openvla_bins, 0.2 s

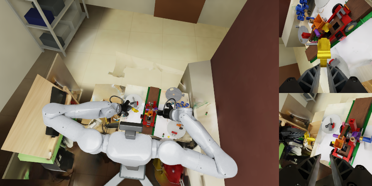R 128 138 1150, -55 2 83, 83 9 55, 16. L -67 111 1255, 59 2 81, -52 78 36, 11. Camera 1355, 2 -48 -88

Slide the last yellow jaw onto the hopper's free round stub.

128 128 128 128 128 128 48 126 128 128 127 127 125 0
